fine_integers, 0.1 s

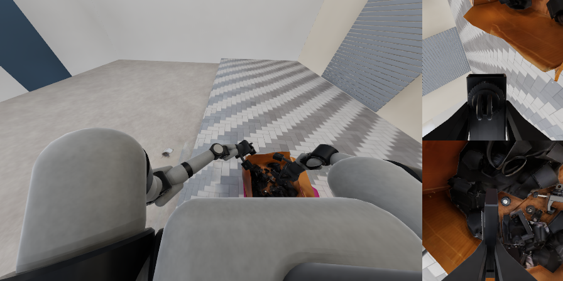R 357 -316 370, -2 32 -95, 69 -68 -24, 6. L 500 -170 438, 39 -80 -45, 10 53 -84, 33. Base. Camera 64 59 964, 69 -1 -72, 0 -100 0
35707,-31582,37010,-26247,-10583,-1496,627,49975,-17049,43850,-1479,23741,-13521,3264,0,0,0

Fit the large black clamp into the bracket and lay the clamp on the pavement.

36890,-28623,37615,-25840,-9633,-2080,0,49977,-17061,43860,-1492,23736,-13525,0,-1,0,5
